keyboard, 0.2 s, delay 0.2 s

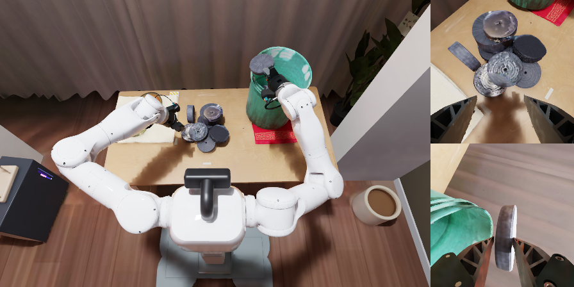R 192 805 765, -32 31 89, -39 -90 17, 23. L -187 1037 663, 36 88 30, 64 0 -77, 58. Camera 1238, -2 88 47, 100 2 0

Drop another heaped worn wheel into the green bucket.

R> d8 r1 w3 x23
